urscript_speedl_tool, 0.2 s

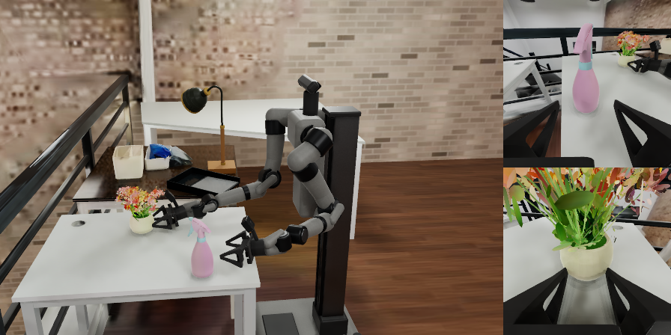R -400 856 1700, -92 19 -34, -35 0 94, 62. L -84 789 1359, -97 17 15, 16 0 99, 89. Base. Camera 887, 0 34 94, 100 0 0

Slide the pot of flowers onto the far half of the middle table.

speedl(in_tool([0.035, 0.012, 0.064, -0.04, 0.03, 0.03]), a=5) # right
rq_move(79) # right
speedl(in_tool([-0.006, -0.008, 0.006, 0.04, -0.01, 0.00]), a=5) # left
rq_move(3) # left
set_base([0.000, 0.000, 0.00])
